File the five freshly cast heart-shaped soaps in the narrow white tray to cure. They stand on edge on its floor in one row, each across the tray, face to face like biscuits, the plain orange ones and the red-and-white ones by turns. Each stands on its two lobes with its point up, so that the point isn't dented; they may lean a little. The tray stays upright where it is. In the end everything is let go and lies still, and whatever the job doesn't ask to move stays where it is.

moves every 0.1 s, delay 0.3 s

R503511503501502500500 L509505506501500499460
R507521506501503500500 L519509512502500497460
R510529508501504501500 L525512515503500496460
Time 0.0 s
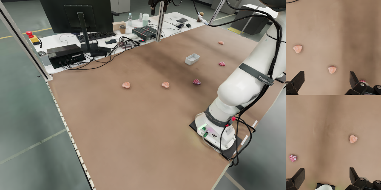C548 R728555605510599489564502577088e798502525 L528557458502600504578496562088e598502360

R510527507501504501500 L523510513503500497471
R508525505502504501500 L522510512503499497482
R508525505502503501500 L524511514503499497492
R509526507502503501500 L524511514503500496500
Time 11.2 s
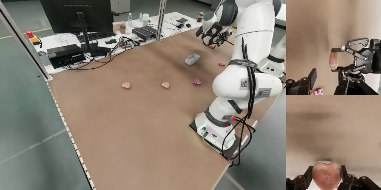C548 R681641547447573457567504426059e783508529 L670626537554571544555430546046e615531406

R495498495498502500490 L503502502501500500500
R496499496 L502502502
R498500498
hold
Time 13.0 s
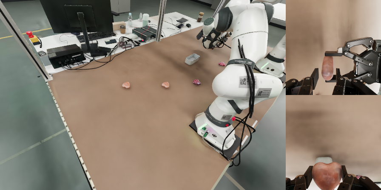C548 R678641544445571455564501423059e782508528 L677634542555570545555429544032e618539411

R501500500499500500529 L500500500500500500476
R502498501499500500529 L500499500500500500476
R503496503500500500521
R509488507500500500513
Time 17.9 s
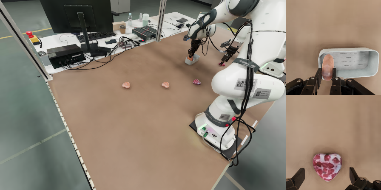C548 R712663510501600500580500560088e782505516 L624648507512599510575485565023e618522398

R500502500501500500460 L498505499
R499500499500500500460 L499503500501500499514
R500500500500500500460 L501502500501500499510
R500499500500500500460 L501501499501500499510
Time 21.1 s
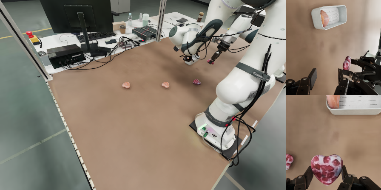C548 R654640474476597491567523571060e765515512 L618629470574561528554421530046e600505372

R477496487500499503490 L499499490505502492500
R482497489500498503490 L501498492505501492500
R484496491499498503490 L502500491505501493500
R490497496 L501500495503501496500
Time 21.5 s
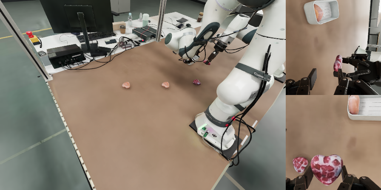C548 R643638468473596491564525572060e759520510 L618628466581550529546414522046e598506372

R492498496 L501500496503500497500
R492498494500499501490 L503500496503500496500
R490498493 L503501495503500496500
R494499497 L500501498
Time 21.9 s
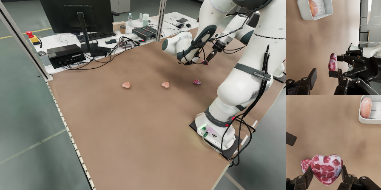C548 R638637465470595489562528573060e756523509 L618628463585542530539409517046e595507373

R495499498500500501490 L501500501501500498500
R494498497 L504500501502501498500
R493498495 L504501501502500497500
R492498496500500501490 L504502501502500497500
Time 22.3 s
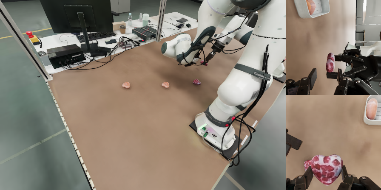C548 R635637463470595489561528574060e755524508 L619628461587538531535408514046e594507374

R493498497 L503501500
R496499498
hold
hold
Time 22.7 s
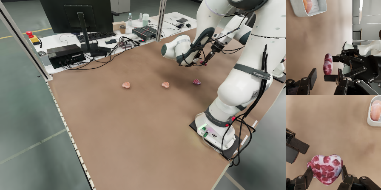C548 R633636462468594489561529574060e754525508 L621628461589535531533406512046e593508375

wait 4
L507504503
L515508506501500499500
L517511507
L514510506501500499500
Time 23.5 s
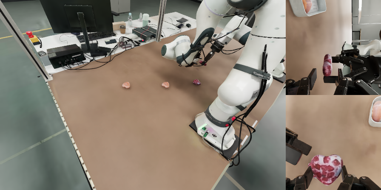C548 R632636461468594489561529574060e754526508 L621628461589534531532406511046e593509376

L507504504500500500494
L505502503500500500494
L503502502500500500460
L502501501500500500461
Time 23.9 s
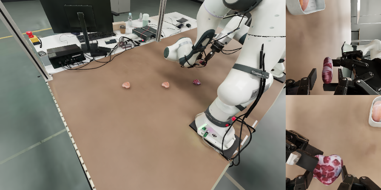C548 R632636461468594489561529574060e754526508 L627631463589532532531405510045e593510379

L500502500500500500463
L500501501500500500474
R501500500500499500528 L500500500500500500478
R501500500500499500528 L500500501500500500478
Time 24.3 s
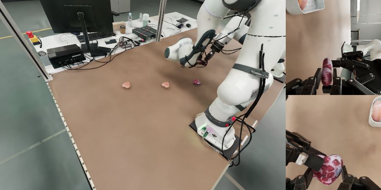C548 R632636461468594489561529574060e754526508 L628632464589532532531405510024e593510379

R501497501500500500528 L500500500500500500478
R502495501500500500527
R506485502500500500519
R510478502500500500510
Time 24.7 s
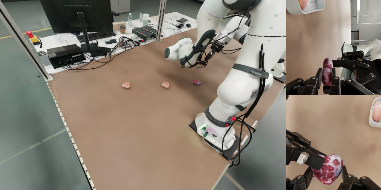C548 R632636461468594489560529574065e754525508 L628632464589532532531405510022e593510379

R512471502505496501489 L500500500492501499490
R513471501511493502488 L501500501485502499490
R508484499508496501491 L500499502490503500490
R505490498509497502487 L499499501490502500490
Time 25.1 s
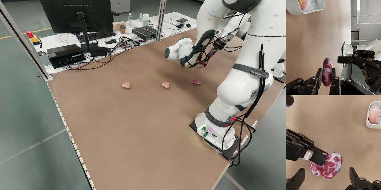C548 R634629462467594490559529575087e757522507 L628632464589533531530405512022e593511380

R503493499511494503488 L499501498484501499490
R504492495514494504478 L499499500481503499490
R506493495514494504488 L500498502482503499490
R503499498514494505483 L499500500482503499490
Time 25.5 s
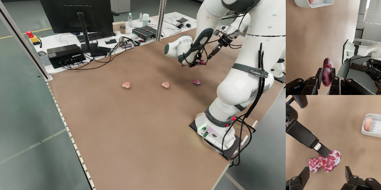C548 R637622462465594500552519583069e762517504 L629632464590536523529409529022e594511381

R502501497514494505493 L498500500482502500490
R503501496514495506494 L499500501482503500490
R503501495514495506500 L499499500483503499490
R503502497514495506500 L499500500482503499490
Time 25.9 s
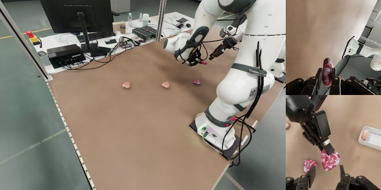C548 R639620460458590515543505590048e765516499 L629632464591539510529419551022e593513384

R502503498514496506500 L497500500482502499490
R501504497514496507500 L499499501482503499490
R501506497514496507500 L499499500483503499490
R500506498514497507500 L498500500483503500490
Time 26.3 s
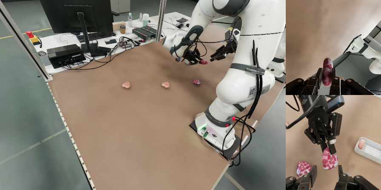C548 R640620458450581529536489593046e765516493 L629632464592539497530435570022e592517389

R500505498514497507500 L498499500482502500490
R500505498511498506500 L499499500485502499490
R499505499509498504500 L499500501488502499490
R499502501505499502500 L498500500494501500490
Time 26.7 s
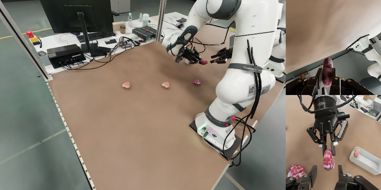C548 R640622457440568542533473591046e765517488 L629632464592535485531454583022e590522394

L498499500
L499499499
hold
hold
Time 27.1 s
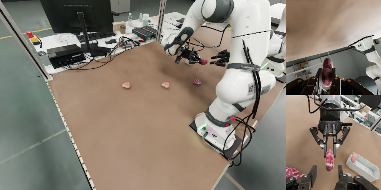C548 R640623456436560547533466588046e764519485 L629632464593531479532465588022e589526398

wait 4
R495505504
R490510508
R487512510
R487510507
R492505504500500500494
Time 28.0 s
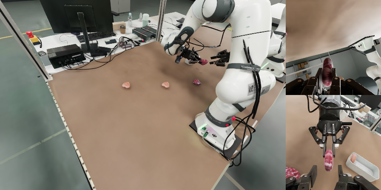C548 R640624457436560548533465588046e764519485 L629632464592532478532465588022e589526397

R495504502500500500494
R497503501500500500460
R497501500500500500461
R498500500500500500463
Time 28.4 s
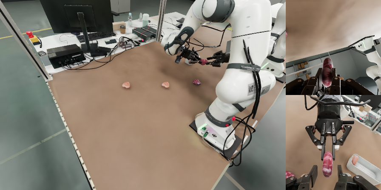C548 R636627460436560548533465588042e761522485 L629632464592532478532465588022e589526397

R499500500500500500473
R500501500500500500480 L500500500500500500540
R500501500500500500480 L499500500500500500540
R500500500500500500480 L497499501500500500540
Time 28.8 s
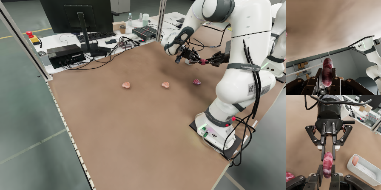C548 R635628460436560548533465588020e760522485 L629632464592532479532465588022e589526397

L495498501500500500540
L486494503500500500540
L478492505499500500537
R502497504496501499490 L468494502504502503527
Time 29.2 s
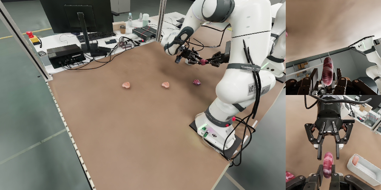C548 R635628460436561548533465588020e760522485 L628631464592532479532465588045e589526397

R504494509493502498490 L465499497509504506518
R504493511492502498490 L470500494510504506508
R503496512493502498490 L471500492510504506500
R502501512492503497490 L468503490510504507500
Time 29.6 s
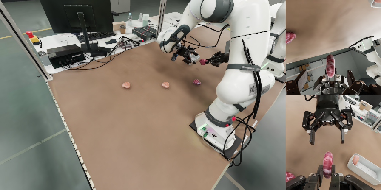C548 R635627461437562546533468589020e760522486 L618629465591536479535463586084e587526396

R501501513492502497490 L470504490509504506500
R500499514492502498490 L470502489509504506500
R501501513492502498490 L469505489510505507500
R501501512493502497490 L471504490509505507500
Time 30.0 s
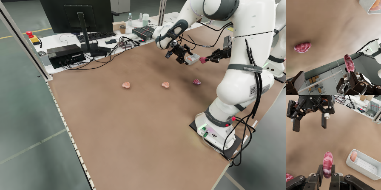C548 R636626467441569541536477590020e762519491 L605629462586547480544454578087e586522392

R500501513493502497490 L471502489508505506500
R500501513493503497490 L469505489509505506500
R500501511493502498490 L470504489509505506500
R500501512493502497490 L470503488508505506500
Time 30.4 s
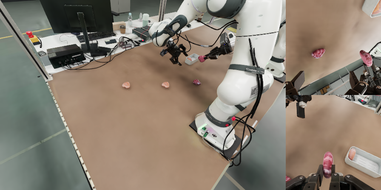C548 R635626472444575536538485591020e763517495 L592630457579558481553449568087e585519388

R501501513493503497490 L470504488508506507500
R500501512493503497490 L471505489507506506500
R499501512493502498490 L471504488507506506500
R500502513493502497490 L469504489508506507500
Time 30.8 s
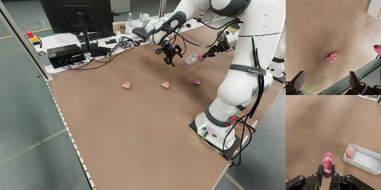C548 R635627478448580530542493591020e763517499 L579632453572567483563446556087e585516384

R499501513493502497490 L471504489507506506500
R499501512493503497490 L471504487507506506500
R499502511493503497490 L469506488507507507500
R499503511494502497490 L471505489506506506500
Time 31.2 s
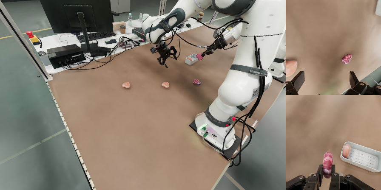C548 R635628484452584524545500589020e763517503 L566633448564575485572447544087e584515381

R498503512494502497490 L471504488506506506500
R498503512493503497490 L469505489506507507500
R497502511494503497490 L471504489506506506500
R497502512494502497490 L471504488505507505500
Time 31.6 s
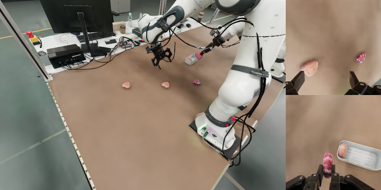C548 R634628489457588519549506587020e763517507 L554635443556582487581450532087e584513378

R498503511494503497490 L469506488506507506500
R498503512494503497490 L471506489505506507500
R498503512494502497490 L471505488505506506500
R497503512493502497490 L469504487504508506500
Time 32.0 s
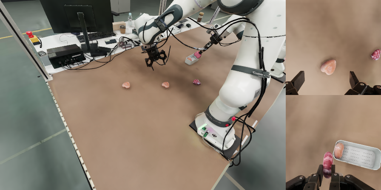C548 R634629495461591513554511584020e762518511 L541637438547588489587456520087e583512376

R497502513494503497490 L470505488504507506500
R498502510495503497490 L471506489504506506500
R499502505495502497490 L470507489504507506500
R498502506495502497490 L470506488504507506500
